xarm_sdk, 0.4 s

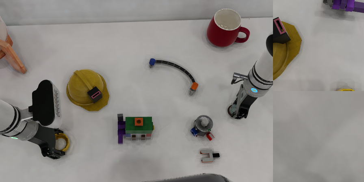R 367 -287 20, 1 0 -100, -92 39 -1, 28. L 333 195 17, 0 -27 -96, -100 -6 1, 50. Camera 98 21 775, 43 -5 -90, -12 -99 0
right.set_servo_cartesian([367.0, -286.7, 20.0, -179.6, 0.1, -112.7])
right.set_gripper_position(389)
left.set_servo_cartesian([333.1, 194.8, 16.7, 179.2, -15.4, -86.2])
left.set_gripper_position(684)

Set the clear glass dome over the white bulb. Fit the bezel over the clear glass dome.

right.set_servo_cartesian([366.5, -287.8, 20.1, -179.6, 0.1, -112.6])
right.set_gripper_position(214)
left.set_servo_cartesian([332.5, 196.7, 16.1, 179.1, -15.3, -86.1])
left.set_gripper_position(523)
